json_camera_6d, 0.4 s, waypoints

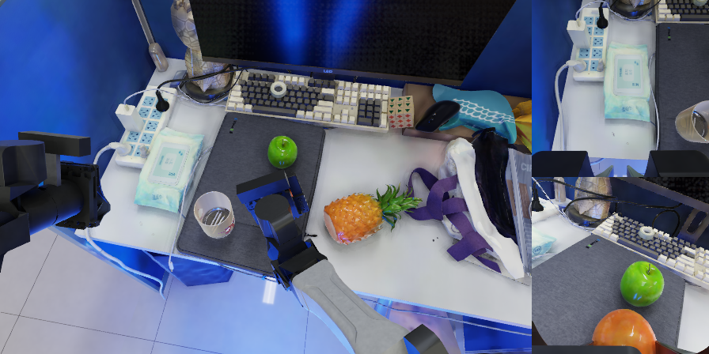R 26 38 764, -10 -64 76, 94 -32 -14, 62. L -295 57 611, 12 -20 97, 99 12 -10, 14. Camera 763, -2 -48 -88
{"right": {"position": [0.026, 0.038, 0.764], "rotation": [-0.334, -0.701, -0.630, 0.937, -0.319, -0.142], "gripper": 0.062}, "left": {"position": [-0.295, 0.057, 0.611], "rotation": [0.092, -0.973, -0.213, 0.988, 0.116, -0.101], "gripper": 0.014}}

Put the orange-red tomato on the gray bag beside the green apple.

{"right": {"position": [0.016, 0.035, 0.765], "rotation": [-0.338, -0.680, -0.650, 0.931, -0.343, -0.125], "gripper": 0.021}, "left": {"position": [-0.295, 0.057, 0.611], "rotation": [0.092, -0.973, -0.213, 0.988, 0.115, -0.100], "gripper": 0.014}}
